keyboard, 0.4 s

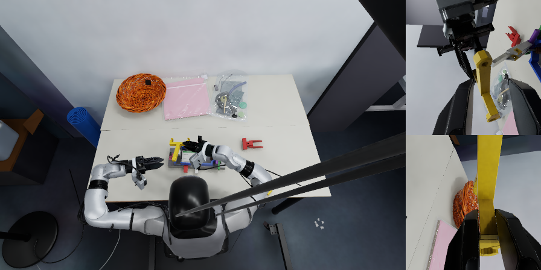R -85 790 398, -90 25 36, -16 -95 26, 13. L -176 773 314, 95 22 24, -17 97 -18, 26. Camera 1046, -1 87 49, 100 2 0

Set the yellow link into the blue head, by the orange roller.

R> d1 f13 s2 k7 e3 j14 x13 L> a2 f4 s2 k7 q5 l14
